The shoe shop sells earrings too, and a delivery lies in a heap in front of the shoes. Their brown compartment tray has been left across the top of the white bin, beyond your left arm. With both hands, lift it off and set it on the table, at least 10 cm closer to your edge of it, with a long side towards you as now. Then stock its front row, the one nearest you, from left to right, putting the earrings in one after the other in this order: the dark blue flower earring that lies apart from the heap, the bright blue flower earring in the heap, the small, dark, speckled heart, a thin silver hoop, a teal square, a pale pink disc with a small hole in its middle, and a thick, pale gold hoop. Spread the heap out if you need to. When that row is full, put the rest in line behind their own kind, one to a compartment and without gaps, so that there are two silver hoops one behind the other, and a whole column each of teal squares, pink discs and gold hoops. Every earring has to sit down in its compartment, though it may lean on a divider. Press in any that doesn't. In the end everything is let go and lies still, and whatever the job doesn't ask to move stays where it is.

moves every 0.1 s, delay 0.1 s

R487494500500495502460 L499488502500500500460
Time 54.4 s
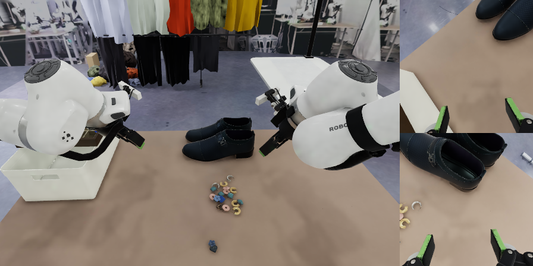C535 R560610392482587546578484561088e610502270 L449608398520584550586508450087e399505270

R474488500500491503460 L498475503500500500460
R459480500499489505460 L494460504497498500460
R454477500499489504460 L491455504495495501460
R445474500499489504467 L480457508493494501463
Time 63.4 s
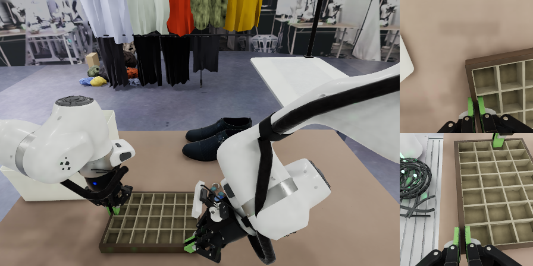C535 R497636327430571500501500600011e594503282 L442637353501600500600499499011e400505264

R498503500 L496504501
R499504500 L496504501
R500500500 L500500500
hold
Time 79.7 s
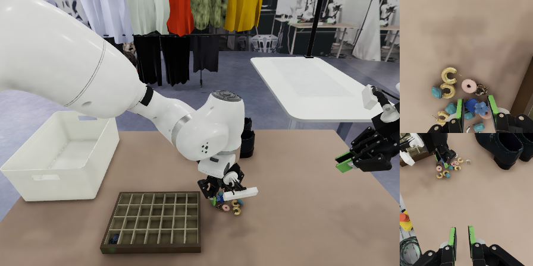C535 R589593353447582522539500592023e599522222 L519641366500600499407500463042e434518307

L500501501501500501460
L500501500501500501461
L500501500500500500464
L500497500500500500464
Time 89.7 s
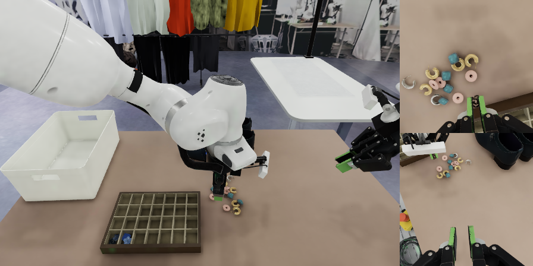C535 R589593353447582522539500592023e599522222 L516630360499600499483499401013e426512299

L460498480500505499490
L452499476500506499490
L449500474501506499490
L447500474501506500490
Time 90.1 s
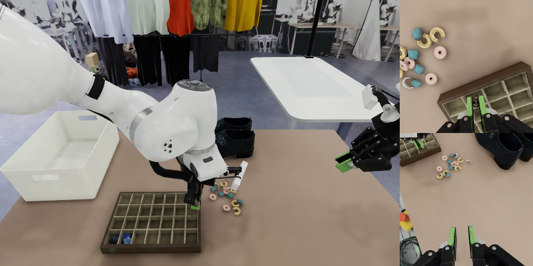C535 R589593353447582522539500592023e599522222 L498629351499600499475499403013e416507287

L448499474500506500490
L449499475500506499490
L450499474500506499490
L458501477500506499490
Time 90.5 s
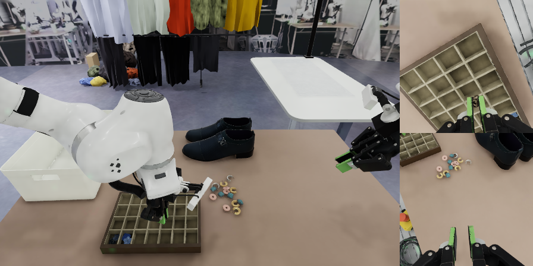C535 R589593353447582522539500592023e599522222 L477629340499600500466500406013e403505270

L466502482499506500490
L482508490499504500490
L491512495500503500490
L499511499
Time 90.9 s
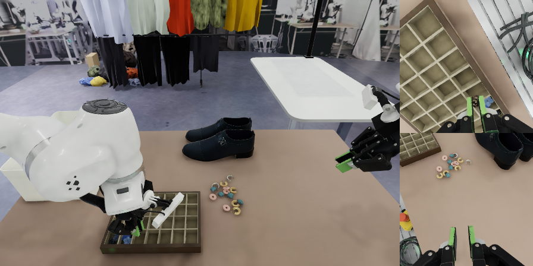C535 R589593353447582522539500592023e599522222 L464631334499600500459499409013e393507259

L500507500
L502502501
hold
hold
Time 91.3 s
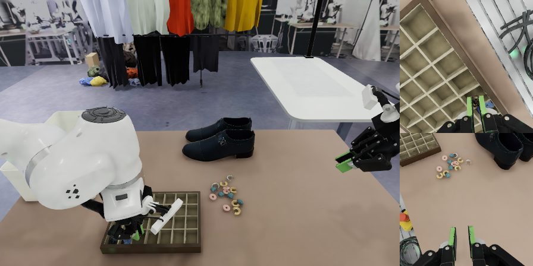C535 R589593353447582522539500592023e599522222 L464634334499600500458500409013e394506260

hold
L501500501500500500517
L501500501500500500517
L500499501500500500517
L500498500500500500509
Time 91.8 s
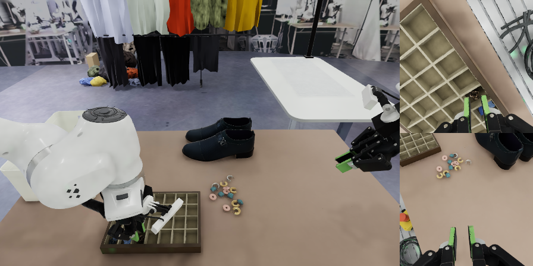C535 R589593353447582522539500592023e599522222 L464634334499600500458500409022e394506261

L504490503
L508482507
L522485518500502500500
L532495527499504500500
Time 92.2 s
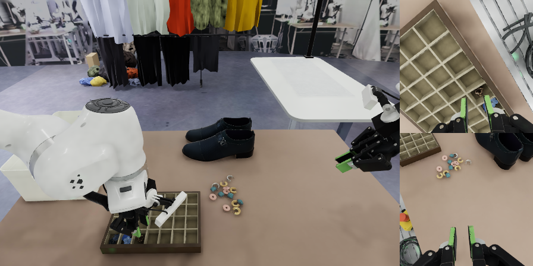C535 R589593353447582522539500592023e599522222 L467629336500600501458500409030e396506263

L545504538499505501500
L551502545500505501500
L553498546500504500500
L551499543499504500500
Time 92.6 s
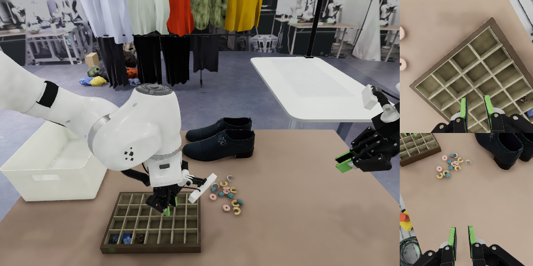C535 R589593353447582522539500592023e599522222 L486630352500600500452500412030e410506281

L550500544499504501500
L552500544500505501500
L553499544500504501500
L552499543500504500500
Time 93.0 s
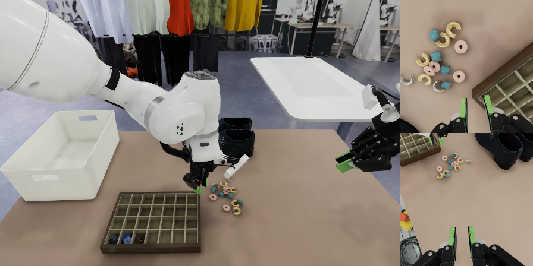C535 R589593353447582522539500592023e599522222 L504630368500600500447500415030e423511299

L547499539499504500500
L541499535499505501500
L531498526499505501500
L526497520500505500500
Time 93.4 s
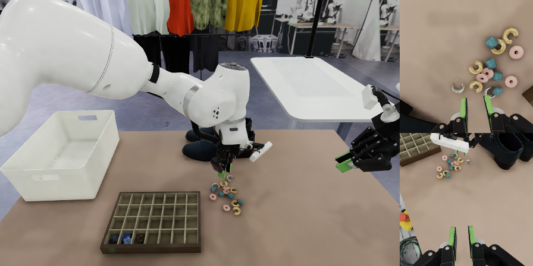C535 R589593353447582522539500592023e599522222 L524631385500600500442500419030e436523314

L512498509
L503498503
L499498499
L499497499
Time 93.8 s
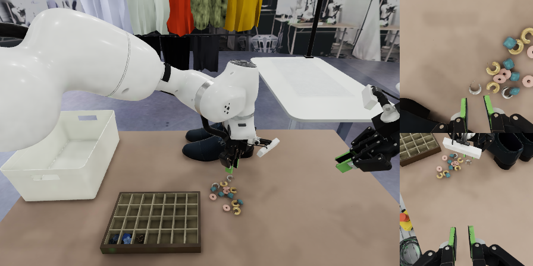C535 R589593353447582522539500592023e599522222 L530631390499600500438500421030e441529319

L499498499
L499498499
hold
hold
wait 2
